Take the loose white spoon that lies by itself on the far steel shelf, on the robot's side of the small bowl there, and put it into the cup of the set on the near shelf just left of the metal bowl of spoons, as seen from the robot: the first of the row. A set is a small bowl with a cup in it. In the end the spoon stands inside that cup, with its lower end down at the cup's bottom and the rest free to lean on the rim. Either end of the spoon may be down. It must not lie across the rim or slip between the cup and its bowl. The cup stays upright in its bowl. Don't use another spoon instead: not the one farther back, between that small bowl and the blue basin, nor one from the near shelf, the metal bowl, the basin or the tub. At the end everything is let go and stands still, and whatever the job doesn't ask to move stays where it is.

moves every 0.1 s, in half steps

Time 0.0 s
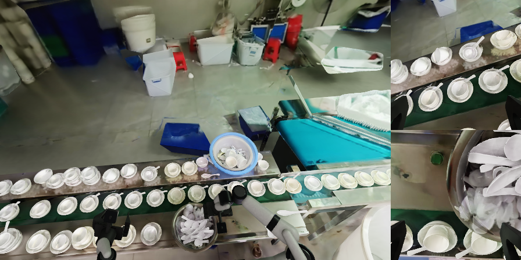C546 R520749340501600502401501490089e586698285 L411701326494538592596528495089e401693201

R505500502500502500500e502502496
R517502510504508502500e506506487
R535504520508516501500e512514473
R552504530513526506500e516526459
R558504533516530509500e519536449
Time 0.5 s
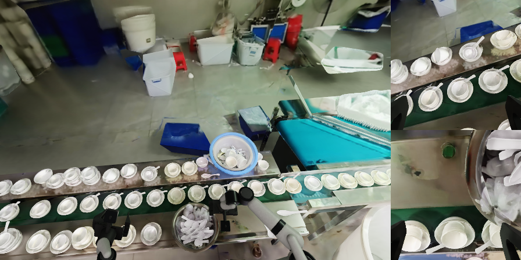C546 R529751344500600507400500504089e588702280 L411701326494538592596528495089e401693201

R563508535517536512500e517548444
R559510535519536515500e510560443
R552516536520538520500e505572445
R542524534517538525500e495588452
R513506543524532529500e482598461
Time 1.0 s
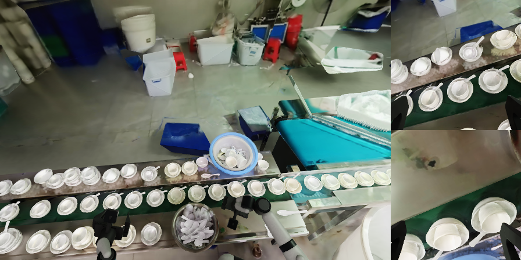C546 R543758353491597521408483536089e588719267 L411701326494538592596528495089e401693201

R494486557531528529500e469594475
R476496553527524532500e460596486
R457490551526520534500e451594497
R447476555525516531500e447584511
R439466553524510530500e444574521
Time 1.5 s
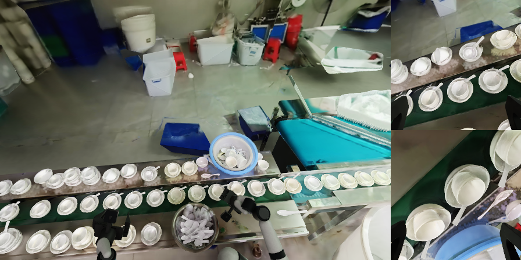C546 R538759364476588542423457547089e579740264 L411701326494538592596528495089e401693201

R438460549525508527500e447562524
R445456543522506523500e453548522
R454462530516502518500e464534521
R471470520511502509500e477518516
R484480510507500503500e490508508
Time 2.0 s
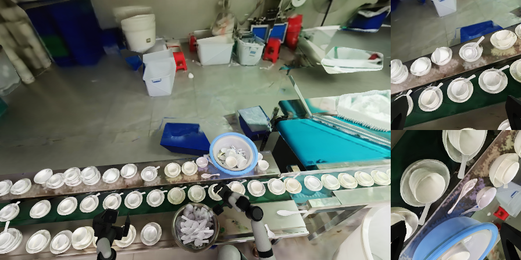C546 R527753373465576554434438544089e569751268 L411701326494538592596528495089e401693201

R491488505
R495490502
R495492502
R493492501
R495492502
R496496500
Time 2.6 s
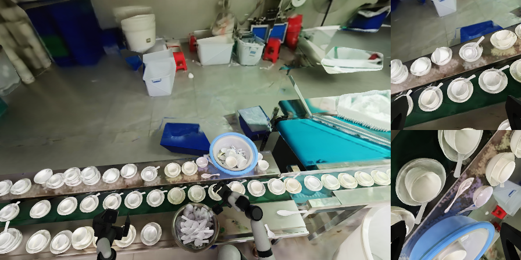C546 R526752373464575555435438543089e569751269 L411701326494538592596528495089e401693201

hold
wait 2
R495506520496504498493
R493512541491508496493
R495516559486512492482
R506522569483516488486
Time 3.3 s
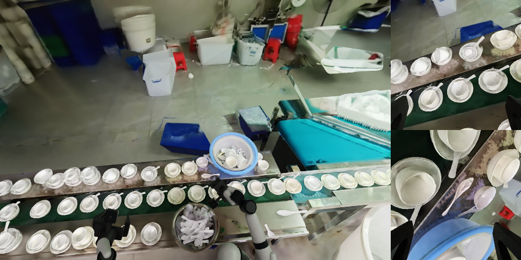C546 R522754381468579552435442549072e569748278 L411701326494538592596528495089e401693201

R503520567483514488493
R504520568483516488485e503456572
R503522567482516487485e497454573
R505520562483516488492
R507520562483518488486
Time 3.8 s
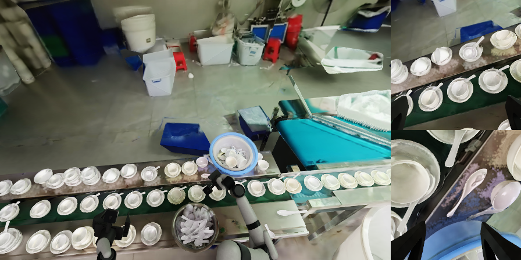C546 R522761397483589543437457565049e566739295 L411701326494538592596528495089e401693201

R498528563482518487485
R498524548483514490492e477458560
R501524547481516489500e473450560
R506528555480520486500
R503520541484516491500
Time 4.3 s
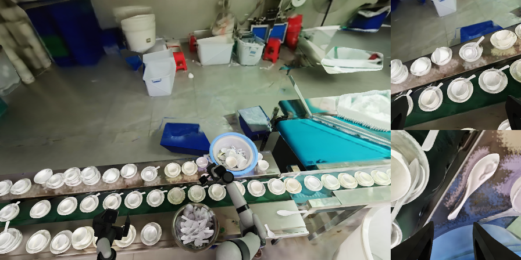C546 R521770410497596529444474579037e557730311 L411701326494538592596528495089e401693201

R490526531484514493500
R500538533479518488500e446452552
R501532522483514490500e459452543
R496518518495504498500
R502518521
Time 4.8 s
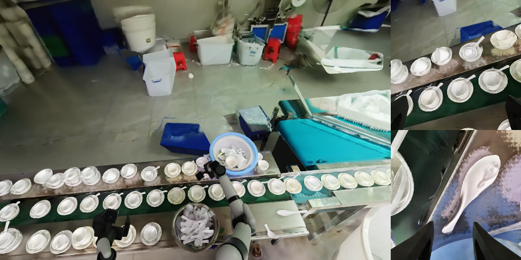C546 R520777417505598519450486585037e547723320 L411701326494538592596528495089e401693201

R509528515
R505528509
R502524505
R501512507
R503508508e494484508
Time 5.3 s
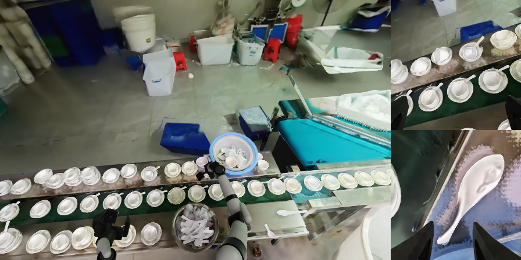C546 R520783419505598518450486586037e542722322 L411701326494538592596528495089e401693201

R505510504e494484508
R505510502
R501512503
R501514503
R504508502
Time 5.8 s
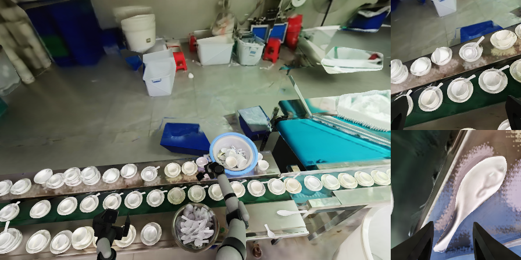C546 R520786420505598518450487586037e540720323 L411701326494538592596528495089e401693201

R504500502
R504500500
R504502500
R505502498
R507502499
R504502500
hold
